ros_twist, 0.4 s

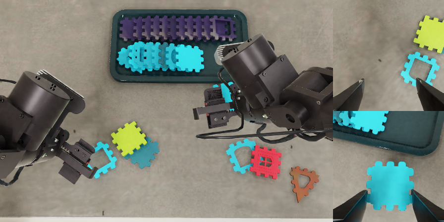R 266 -98 56, 38 20 -90, 23 -97 -11, 52. L 196 175 69, 35 -15 -93, -56 -82 -8, 61. Camera -9 12 701, 37 0 -93, 0 -100 0

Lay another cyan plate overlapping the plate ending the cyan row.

right_twist: {linear: {x: 0.076, y: 0.059, z: 0.000}, angular: {x: 0.20, y: -0.07, z: -0.25}}
right_gripper: {position: 0.041}
left_twist: {linear: {x: -0.034, y: 0.039, z: -0.002}, angular: {x: -0.07, y: 0.10, z: -0.26}}
left_gripper: {position: 0.060}
